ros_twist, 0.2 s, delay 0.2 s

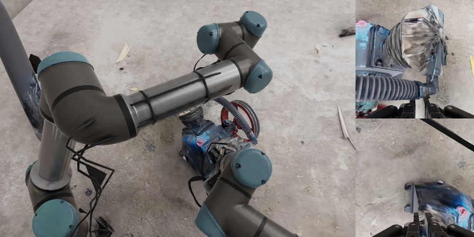R 387 -56 234, 30 26 -92, 25 91 34, 13. L 618 112 238, -18 23 -96, 29 94 17, 14. Camera 37 -134 1011, 46 31 -83, 55 -83 0

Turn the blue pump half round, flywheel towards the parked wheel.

right_twist: {linear: {x: 0.034, y: -0.028, z: -0.003}, angular: {x: 0.00, y: 0.00, z: 0.36}}
right_gripper: {position: 0.013}
left_twist: {linear: {x: -0.038, y: 0.037, z: -0.001}, angular: {x: 0.01, y: 0.03, z: 0.29}}
left_gripper: {position: 0.013}
